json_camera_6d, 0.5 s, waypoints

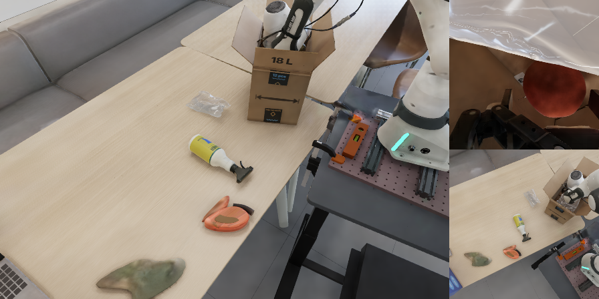R 219 -362 1352, 12 42 90, -78 60 -18, 84. Camera 848, 1 -66 -75
{"arm": {"position": [0.219, -0.362, 1.352], "rotation": [0.616, 0.678, -0.401, -0.779, 0.600, -0.181], "gripper": 0.084}}

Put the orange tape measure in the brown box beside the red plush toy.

{"arm": {"position": [0.231, -0.473, 1.192], "rotation": [0.616, 0.674, -0.408, -0.777, 0.603, -0.177], "gripper": 0.084}}
